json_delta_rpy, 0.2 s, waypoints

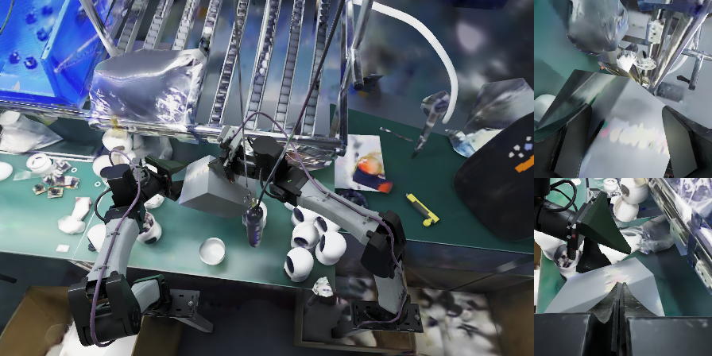R 317 195 310, 29 95 -12, 96 -29 0, 0. L 338 292 224, 83 -47 -30, 30 -8 95, 72. Camera -134 26 983, 53 2 -85, 5 -100 1

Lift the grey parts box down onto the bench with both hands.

{"right": {"position": {"x": 8.9, "y": 0.5, "z": -39.9}, "rotation": {"roll": -2.8, "pitch": 1.0, "yaw": -0.3}}, "left": {"position": {"x": 0.1, "y": 2.8, "z": -12.5}, "rotation": {"roll": -3.6, "pitch": -0.8, "yaw": -2.0}, "grip": 0.81}}
